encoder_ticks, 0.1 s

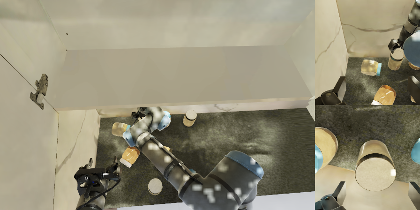R joints -53 -122 -79 -58 86 200, 688 46 154, 20 5 -98, -26 96 0, 87. L joints -64 -35 -135 -45 69 14, 371 203 419, 84 1 -55, 1 -100 0, 87. Camera 194 27 1109, 51 -7 -86, -7 -100 3
1442,656,1152,1386,3021,4327,87,1325,1644,507,1538,2830,2206,87

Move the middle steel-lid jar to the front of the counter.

1440,625,1139,1431,3022,4324,88,1325,1644,507,1538,2830,2206,87
